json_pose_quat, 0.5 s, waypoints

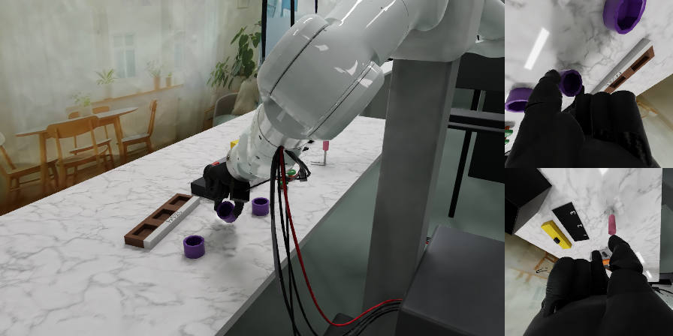R 295 -265 195, -12 38 -92, -93 -37 -3, 31, tips 2 -116 201, 1 -160 199, -9 -122 125, 3 -126 100, 12 -121 79. L 335 256 42, 0 -9 -100, 100 -3 0, 42, tips -29 112 221, -23 164 202, -22 125 120, -8 126 111, 4 126 102. Camera -162 904 496, 50 -77 -39, -84 -54 -1
{"right": {"position": [0.295, -0.265, 0.195], "rotation": [0.126, -0.814, 0.545, 0.157], "gripper": 0.031, "thumb": [0.002, -0.116, 0.201], "index": [0.001, -0.160, 0.199], "middle": [-0.009, -0.122, 0.125], "ring": [0.003, -0.126, 0.100], "little": [0.012, -0.121, 0.079]}, "left": {"position": [0.335, 0.256, 0.042], "rotation": [0.034, 0.717, 0.696, -0.033], "gripper": 0.042, "thumb": [-0.029, 0.112, 0.221], "index": [-0.023, 0.164, 0.202], "middle": [-0.022, 0.125, 0.120], "ring": [-0.008, 0.126, 0.111], "little": [0.004, 0.126, 0.102]}}

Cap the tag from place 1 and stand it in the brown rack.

{"right": {"rotation": [0.126, -0.814, 0.544, 0.158], "gripper": 0.034, "thumb": [0.003, -0.117, 0.200], "index": [0.002, -0.159, 0.199]}, "left": {"position": [0.332, 0.246, 0.026], "rotation": [0.253, 0.666, 0.652, -0.260], "gripper": 0.026}}
